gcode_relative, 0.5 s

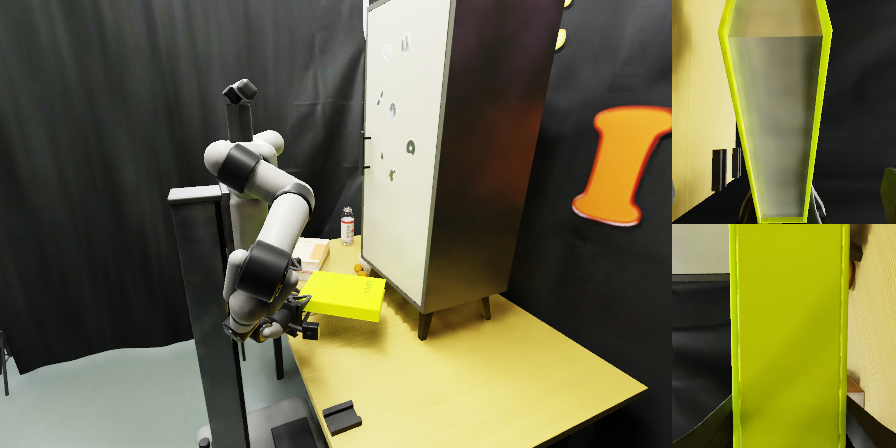R 119 -105 127, 85 53 -1, -1 0 -100, 39. L 130 25 127, 57 -82 -1, 0 -1 100, 89. Camera -110 -893 672, 35 87 -34, 93 -37 0

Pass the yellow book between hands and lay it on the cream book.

T1 G91 G1 X0.4 Y0.1 Z0.4 A0.0 B0.0 C0.0 S0.0
T2 G91 G1 X0.3 Y0.7 Z-0.1 A0.0 B0.0 C0.0 S89.7
